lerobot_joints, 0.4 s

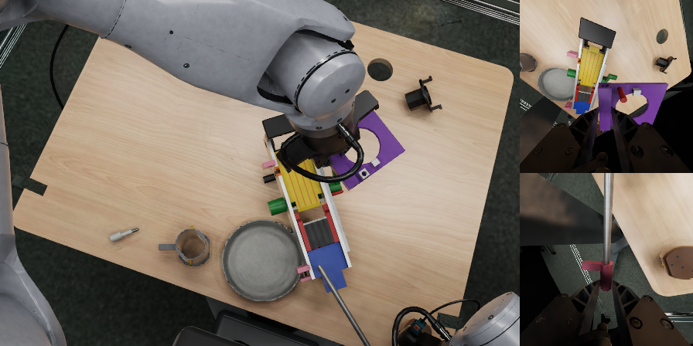R joints -4 -30 -62 -119 74 34 5, 83 -197 87, -36 21 -91, 77 -48 -42, 16. L joints -14 -65 38 -104 143 -20 39, 346 -3 226, -2 -24 -97, 80 -58 13, 18. Camera 93 23 937, 27 9 -96, 33 -95 0
{"right_j1.pos": -4.4, "right_j2.pos": -29.7, "right_j3.pos": -62.3, "right_j4.pos": -119.3, "right_j5.pos": 73.7, "right_j6.pos": 34.3, "right_j7.pos": 4.8, "right_grip.pos": 20, "left_j1.pos": -14.1, "left_j2.pos": -65.1, "left_j3.pos": 38.2, "left_j4.pos": -104.2, "left_j5.pos": 142.6, "left_j6.pos": -20.4, "left_j7.pos": 38.8, "left_grip.pos": 23}

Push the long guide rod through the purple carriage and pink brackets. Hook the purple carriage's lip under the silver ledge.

{"right_j1.pos": -14.1, "right_j2.pos": -26.2, "right_j3.pos": -61.1, "right_j4.pos": -119.7, "right_j5.pos": 80.9, "right_j6.pos": 27.0, "right_j7.pos": -1.7, "right_grip.pos": 0, "left_j1.pos": -13.3, "left_j2.pos": -69.6, "left_j3.pos": 44.8, "left_j4.pos": -105.0, "left_j5.pos": 151.6, "left_j6.pos": -16.0, "left_j7.pos": 40.5, "left_grip.pos": 0}
